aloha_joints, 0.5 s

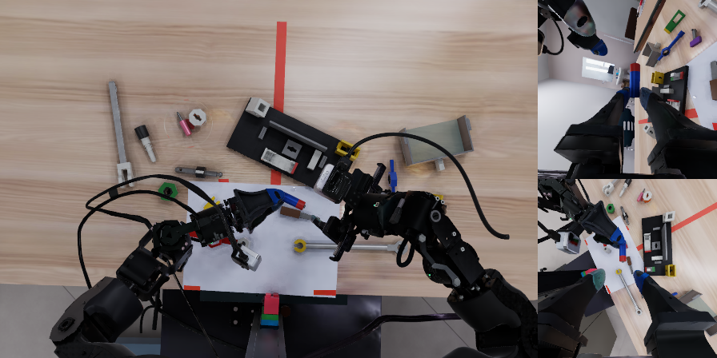R joints 32 51 -39 109 75 20 -70, 252 -65 222, 8 59 -80, 87 -43 -23, 44. L joints -13 -36 53 77 43 20 -34, 267 1 156, 42 -91 -9, -27 -3 -96, 16. Camera 222 20 1209, 7 0 -100, 4 -100 0
[-0.222, -0.636, 0.927, 1.336, 0.746, 0.344, -0.602, 0.17, 0.552, 0.895, -0.681, 1.896, 1.306, 0.355, -1.221, 0.47]

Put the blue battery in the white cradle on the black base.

[-0.222, -0.636, 0.927, 1.336, 0.746, 0.344, -0.602, 0.00, 0.574, 0.815, -0.736, 1.850, 1.240, 0.343, -1.240, 0.48]
